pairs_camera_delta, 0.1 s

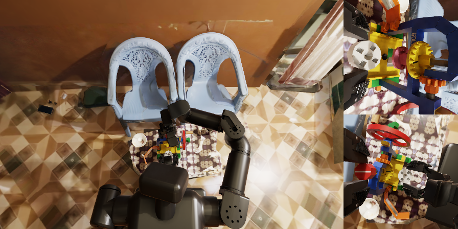R -26 129 1125, 0 43 90, -95 27 -13, 32. L -23 288 1282, -4 -42 91, 99 -10 0, 59. Camera 1405, -1 -43 -90

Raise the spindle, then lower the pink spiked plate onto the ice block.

R: position x=-2 y=-2 z=-4 rotation rx=+0.0 ry=-0.4 rz=+0.2 grip=-32 | L: position x=+0 y=-18 z=+7 rotation rx=+0.4 ry=+0.0 rz=+0.3 grip=-42
